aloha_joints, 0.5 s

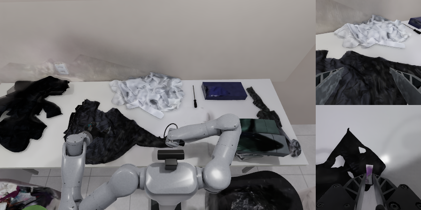R joints 1 -60 -24 -123 161 -27 -74, 310 -51 18, 25 -9 -97, -32 -95 0, 10. L joints 151 -37 -160 -120 -57 41 -38, 353 395 206, 76 -32 -57, -38 -92 1, 83. Camera -200 39 1247, 56 1 -83, -1 -100 -2
[2.640, -0.642, -2.791, -2.088, -0.992, 0.717, -0.659, 1.00, 0.018, -1.050, -0.427, -2.138, 2.804, -0.467, -1.294, 0.12]

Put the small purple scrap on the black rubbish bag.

[2.640, -0.642, -2.791, -2.088, -0.992, 0.717, -0.659, 1.00, 0.046, -1.039, -0.405, -2.161, 2.826, -0.464, -1.317, 0.00]
